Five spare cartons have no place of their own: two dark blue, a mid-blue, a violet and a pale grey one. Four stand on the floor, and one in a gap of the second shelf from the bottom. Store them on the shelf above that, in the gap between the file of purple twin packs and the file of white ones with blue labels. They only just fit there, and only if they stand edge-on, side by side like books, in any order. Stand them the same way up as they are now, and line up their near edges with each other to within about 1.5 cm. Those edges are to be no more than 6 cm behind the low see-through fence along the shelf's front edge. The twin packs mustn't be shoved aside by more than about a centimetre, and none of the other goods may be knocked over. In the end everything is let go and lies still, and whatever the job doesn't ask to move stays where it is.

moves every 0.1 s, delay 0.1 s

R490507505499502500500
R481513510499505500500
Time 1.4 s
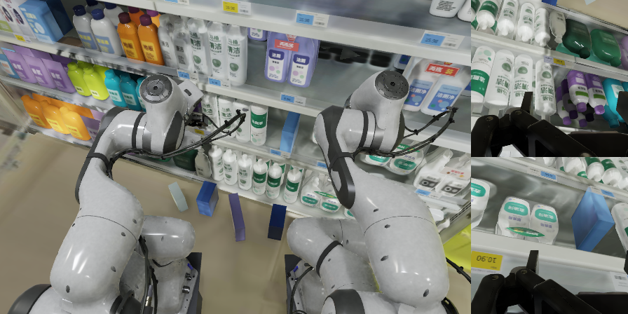C553 R577685421501587549400498505089e557640272 L455685424500587549400498504089e431641274

R464525518498509499500
R450534525498511499500
R443542529498513499500
R442547531498513500500
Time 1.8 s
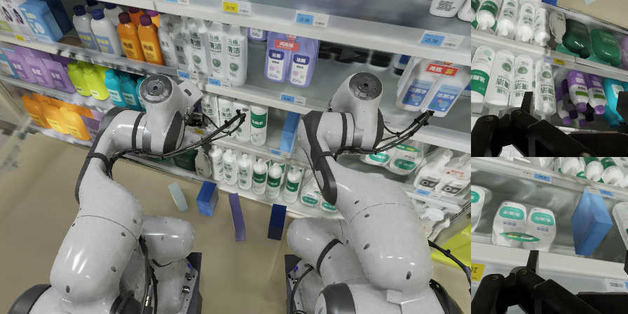C553 R567691425506588547401500513089e554636276 L455685424500587549400498504089e431641274

R447551531501512500500
R452555531503511500500
R461560529506510499500
R469563527509509498500
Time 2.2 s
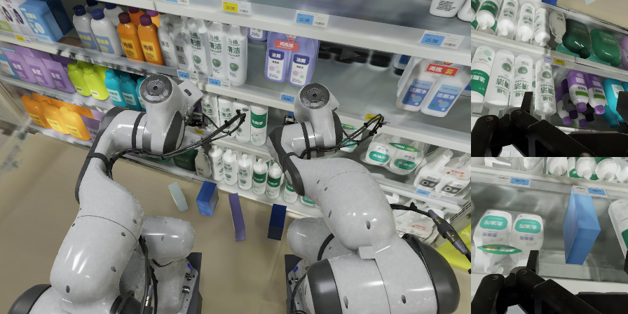C553 R551705434512587548403501524089e549628287 L455685424500587549400498504089e431641274

R479565525511508497500
R485566523513507496500
R490565524513505496500
R493564526513504496500
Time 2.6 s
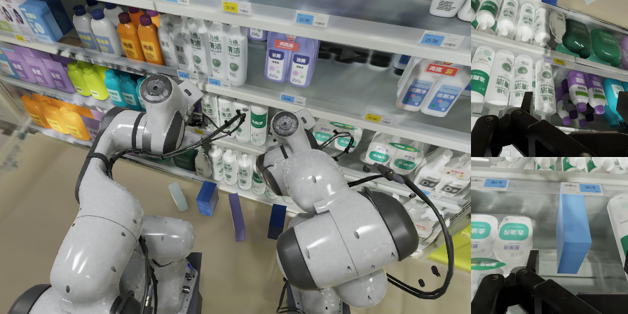C553 R543724441519580557405501531089e537623303 L455685424500587549400498504089e431641274

R499559531512503496500e415525583
R503556536511503496500e414539585
R507550540510502496500e422546583
R511546543509502496500e429553581
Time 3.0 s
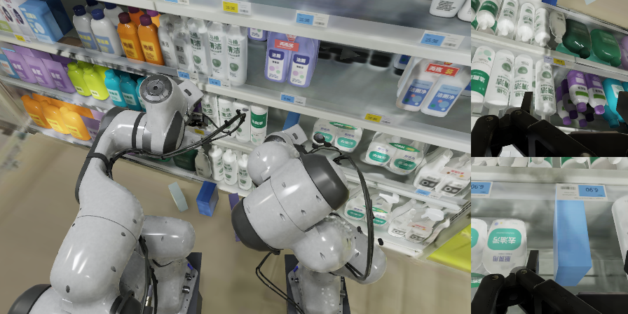C553 R541739447522573564405500533089e518626323 L455685424500587549400498504089e431641274

R513537538508502496500e443550566
R513528531506502495500
R509515521504501496500
R502505515504501497500
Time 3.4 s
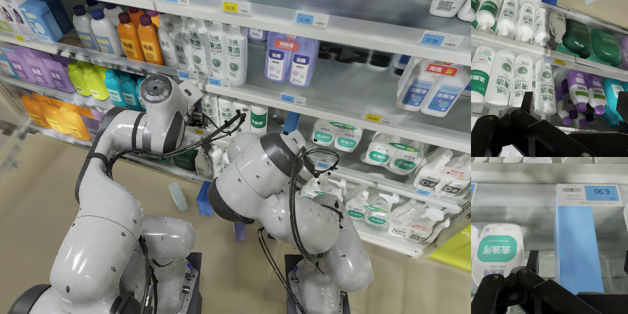C553 R545750456524570568406499534089e505636342 L455685424500587549400498504089e431641274

R499500511504500498500
R499498509503500498500
R500498509503500498500
R501498509503501498500
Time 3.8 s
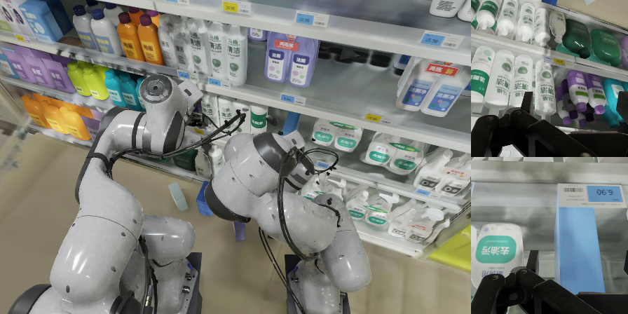C553 R545752457524569568406500534089e503638344 L455685424500587549400498504089e431641274

R501498509503501499500
R501498508503501499500
R501498508503501499500
R501498508503501498500
R501498508503500498500
R501498508503500498500
R501498508503500498500
R500498508503500499500
R501500508501496499500
R502503506498493500500
R502506505495488501500
R502507504493484501500
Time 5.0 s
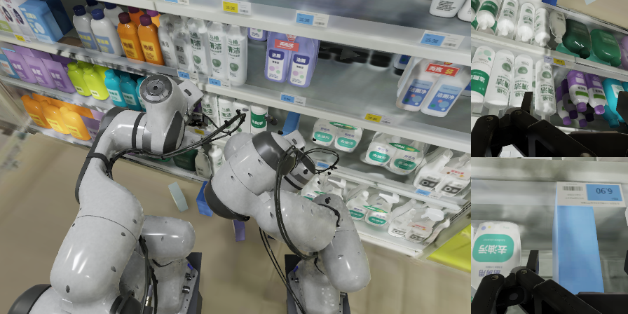C553 R545752457523569569405500531089e503638346 L455685424500587549400498504089e431641274

R500507503492483502500
R498505503492483503500
R495503503493485504500
R493500503495487503500e545476521
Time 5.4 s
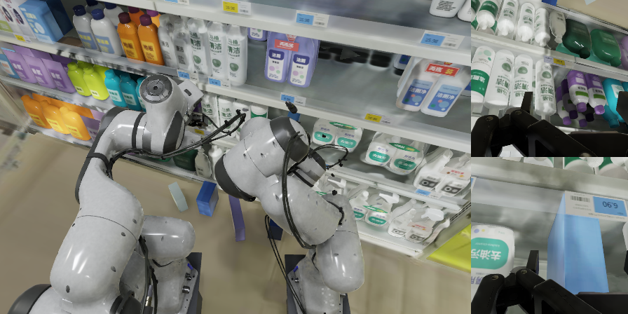C553 R547755457514574566402503517089e510635355 L455685424500587549400498504089e431641274

R492498504497491503500
R492497504498493502500
R492497503499495502500
R494497503499496501500
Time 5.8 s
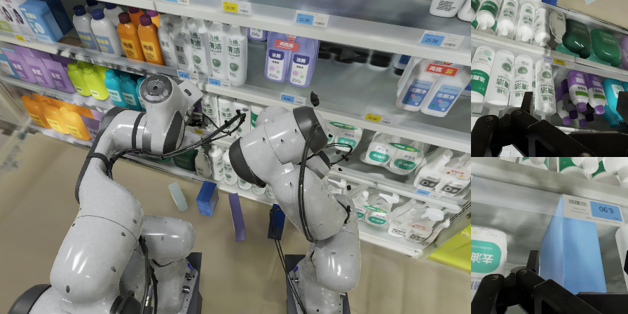C553 R547756457508576564401501511089e518631359 L455685424500587549400498504089e431641274

R495498503
R496499503e504498501
R497499503
R498499503
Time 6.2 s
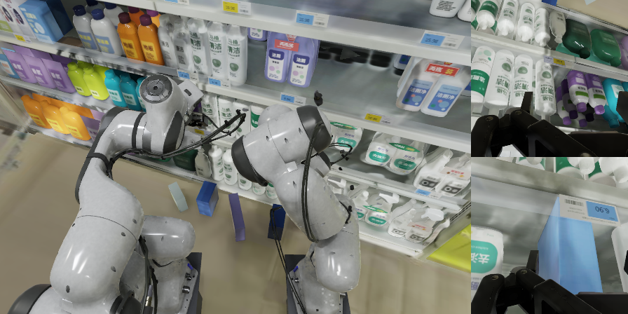C553 R546755457506577564400500509089e520630359 L455685424500587549400498504089e431641274

R499498504
R499497504
R499497505
R499497505
R499497505
R500498504
R500498504
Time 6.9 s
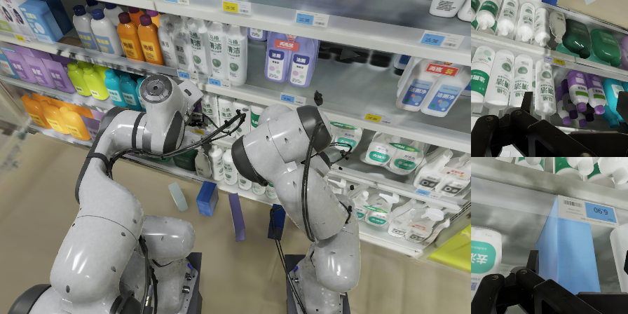C553 R545756457506577564400501508089e520630359 L455685424500587549400498504089e431641274

R500498504
R500498503
R499498503
R499498502
R499496504502504500500
R499494505504508500500
R498491507507513499500
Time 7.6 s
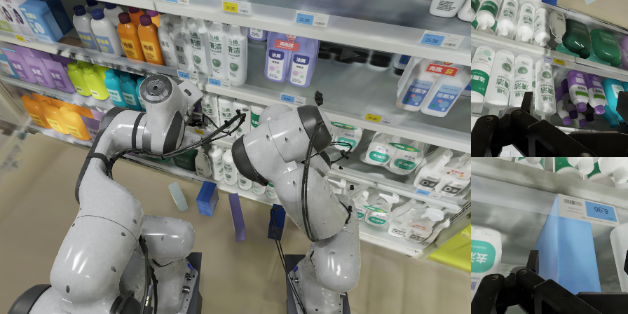C553 R545755458506576564400500509089e519630359 L455685424500587549400498504089e431641274

R498491506508516498500
R498492504508517496500
R500493503509517495500
R503493503508515494500
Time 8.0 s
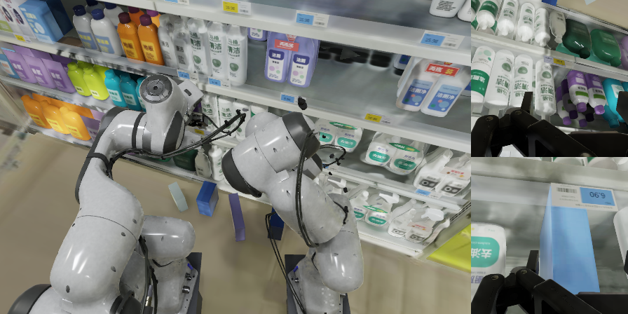C553 R544753460512573567402498520089e514632354 L455685424500587549400498504089e431641274

R506493503507512494500
R507494503505509495500e474519481
R508494503503506496500
R506496503502504497500
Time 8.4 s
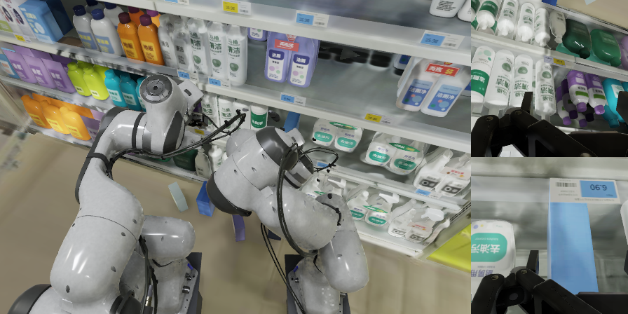C553 R543752460522568570405499531089e504638347 L455685424500587549400498504089e431641274

R504499501500502498500
R503499501
R503500501e494505495
R503500501e494505495
R503499501
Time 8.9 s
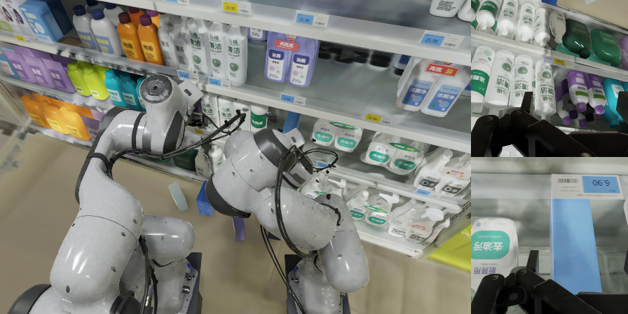C553 R544751460523567570405498533089e503639347 L455685424500587549400498504089e431641274

R503499501500502498500
R503499501500502498500
R502500501
R502500501500502497500
R502500501500502497500
hold
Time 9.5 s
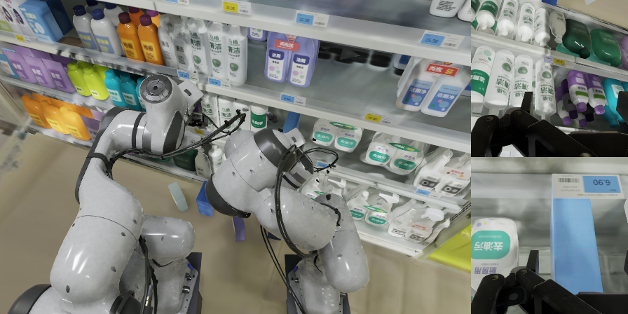C553 R544751460523567570406499533089e503639347 L455685424500587549400498504089e431641274

hold
hold
hold
hold
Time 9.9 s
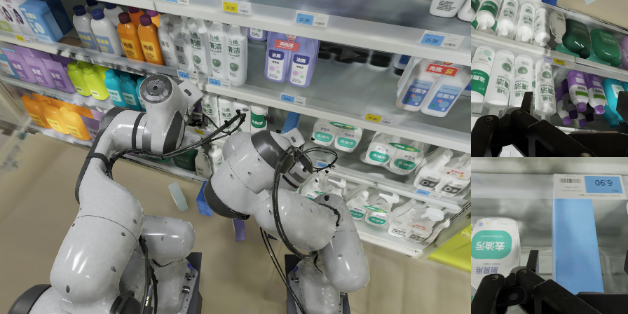C553 R544751461525567570406500534089e502640346 L455685424500587549400498504089e431641274

hold
hold
hold
hold
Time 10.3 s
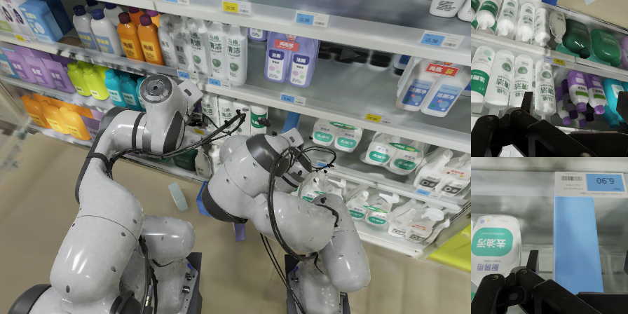C553 R545751461526566570406501534089e500641345 L455685424500587549400498504089e431641274

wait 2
R502508507
R505515514
R508523522
R510527529
R509524528
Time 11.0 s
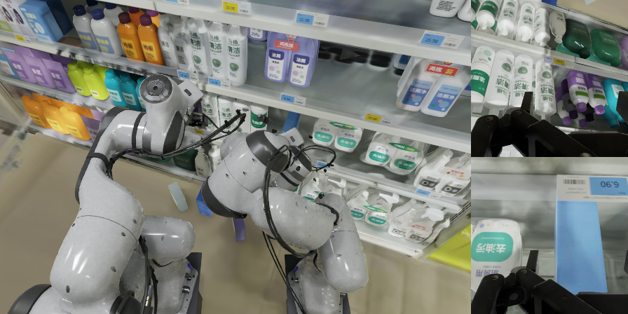C553 R546754463527568568406502535089e500643349 L455685424500587549400498504089e431641274

R506519525502498501500
R502512517502498501500
R498506511503497502500
R495502508503497502460
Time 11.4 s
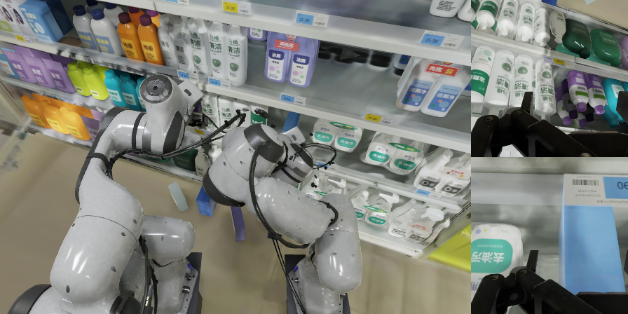C553 R549760468528568568407503536089e499647358 L455685424500587549400498504089e431641274

R495501506503497502460
R495500505502498502460
R496500505502498502460
R496499505502498502460
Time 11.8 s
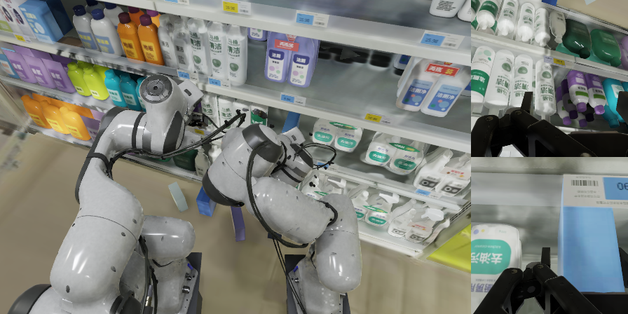C553 R549760469528568568407503536063e498649359 L455685424500587549400498504089e431641274

R496499505502498502460
R497500504502498502460
R497500504502498502460
R497500504502498502460
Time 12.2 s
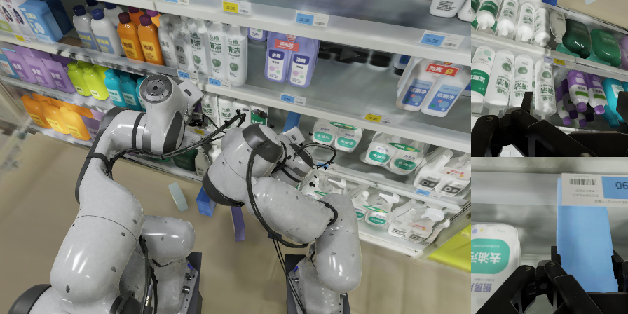C553 R549760469528568568406503535049e498649359 L455685424500587549400498504089e431641274

R497500504502498502490
R497500504502498502490
R497500504502499502490
R498500503
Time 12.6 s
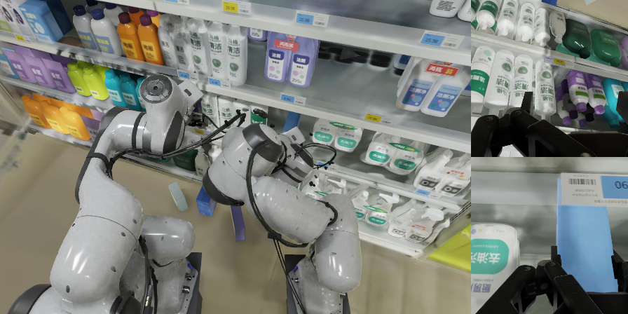C553 R549760469527567569406502535049e499649359 L455685424500587549400498504089e431641274

R498487503502499501490 L500508502499500500500
R498475502503499500490 L500517505497501500500
R498460502504499499490 L499533509495502500500
R497447501505499499490 L499545514493503500500
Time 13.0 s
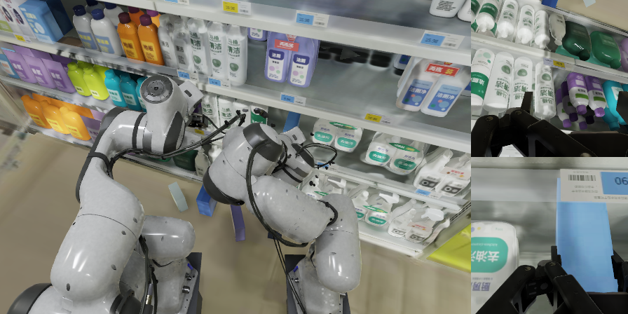C553 R549758470526566570406501534049e499648359 L455687424500588548400498504089e431640275

R493451487503500499490 L499558519492504500500
R491461472 L500565522490504499500
R486473452495501501490 L500569524490504499500
R482481438492501502490 L500571525489505499500
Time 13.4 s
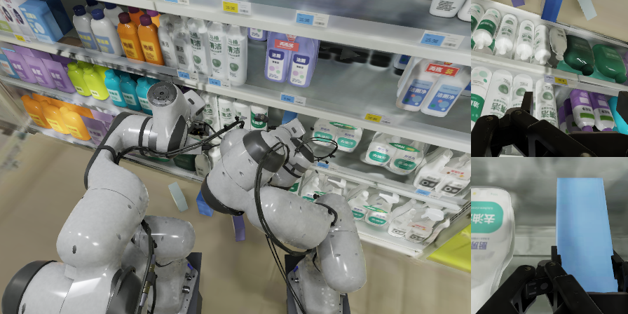C553 R546744471526561575406500533049e499643348 L454703427500592540400497507089e432632284

R477484427487501504490 L500571525489505499500
R473487421482501506490 L500572526489505500500
R471491417477501508490e587449407 L499572526489504500500
R469496414474501509490e596458412 L499572527489504500500
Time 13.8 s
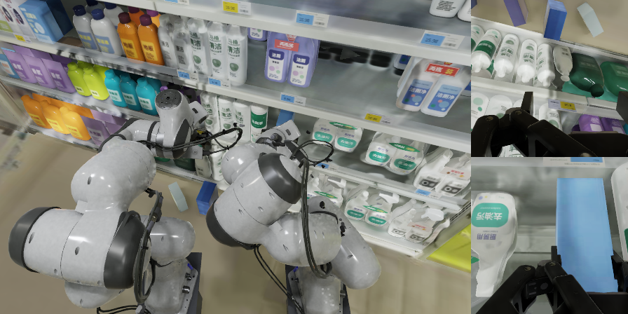C553 R538734456526565572406500534049e507634325 L454723432502595530401498511089e433621304

R468501411471500509490e598472417 L499571528489505500500
R467502408470500509490e594486421 L499571530488505501500
R471495413473499507490e583500426 L498572530489505501500
R476487420476498506490e571512430 L498572531489505501500
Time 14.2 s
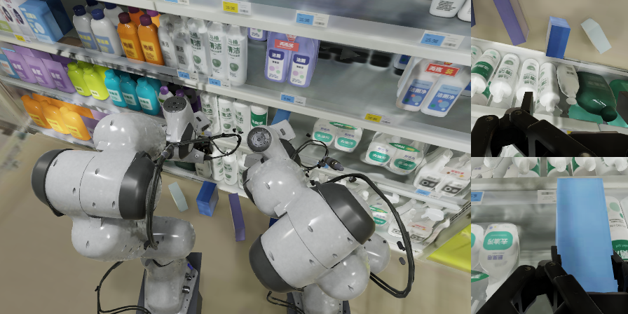C553 R528729438520579558407497537049e529626302 L454743437502598519401499515089e436615329

R491466440484497502490 L497574531490505502500
R504448458491498499490 L497574531491505502500
R514432471495498497490 L497575530493506502500
R518423476496498497490 L497575530494506501500
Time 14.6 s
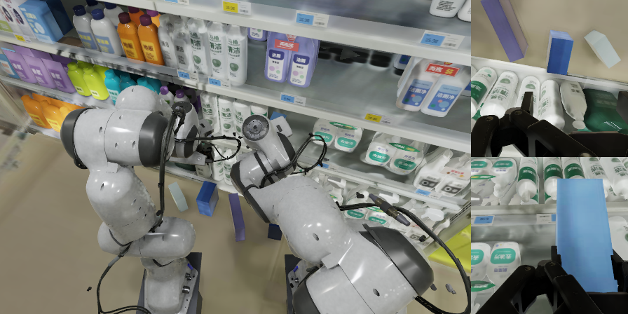C553 R522715425517585549407497537049e544631284 L453763442502600508402500519089e438617357

R521420477497497496490 L497576529495506501500
R523420478497497496490 L496575528496506501500
R536427478499497494490 L496575528497506501500
R549434479501497493490 L496575527498506501500
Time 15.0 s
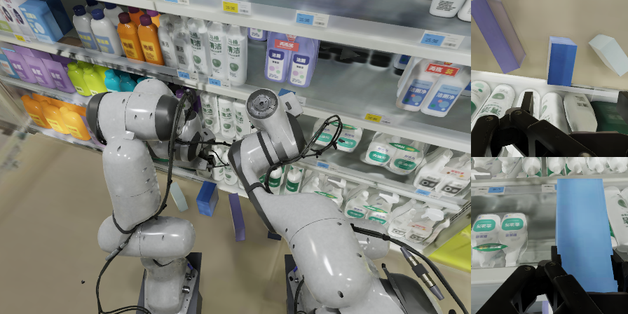C553 R527686422518582554407495537049e547641272 L452784448501600501403501523089e439628380

R569452480504497492490 L497572526499506501500
R584467480506498491490 L497569524500506501500
R595488479507498491490 L498562522501506501500
R600504479508498490490 L498555521501506501500
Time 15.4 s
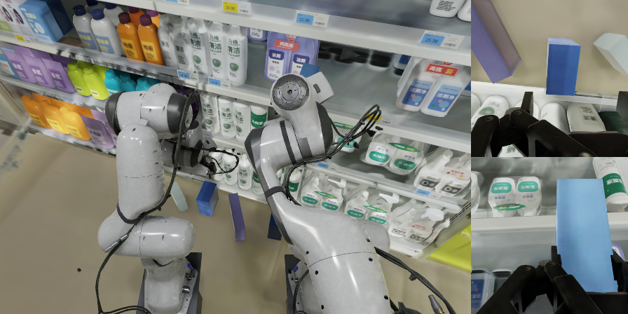C553 R544663419522574564407495537049e549651264 L451804452501600499404501526089e440642397

R596514481509497491490 L498545519502505501500
R590519484510497491490 L499537517502505501500
R574519486506496493490 L499527515502504501500
R561516488502496494490 L500519512502504501500
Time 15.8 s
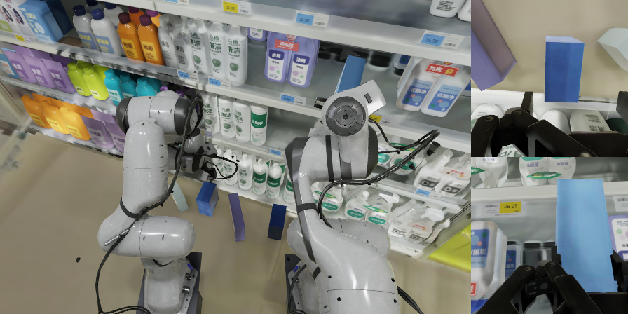C553 R573658414528562573408496539049e547664257 L451818456501600498404501529089e440654405

R542515492497495496490 L500511510502503501500
R529515496495495497490 L500505508502503501500
R515518501493495498490 L499501506502503501500
R507520503493495498490 L499499505502503501500
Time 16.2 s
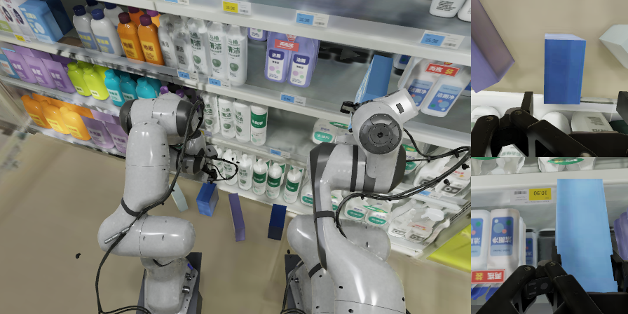C553 R587656410530558576408496539049e545671255 L451822457501600498405501530089e440658408

R502520504493496498490 L499499505502503501500
R501520505493496498490 L499499504502502501500
R501520505493496498490 L499499504502502501500
R501520505493496498490 L500499504
R501520505493496498490 L500499504
R501520505493496498490 L500499503
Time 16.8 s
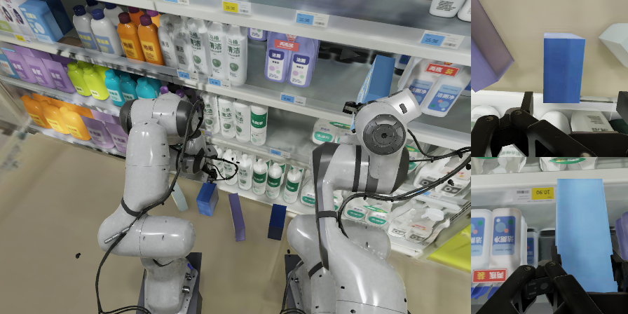C553 R588656410530558576408497538049e545670255 L451822457501600498405501530089e440658408

R501520504493496499490 L500499503
R501517504495497500490 L500499503
R500511502496498500490 L500499503
R499506501 L500499503
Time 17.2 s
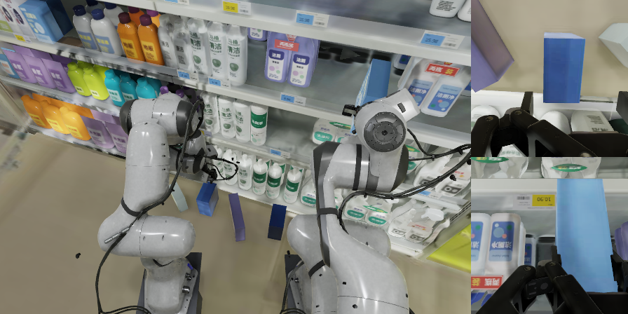C553 R588660411529560574407500536049e545669256 L451822458501600499405501530089e441658408

R499504500 L500500502
R498504500
R498503500
R498503500
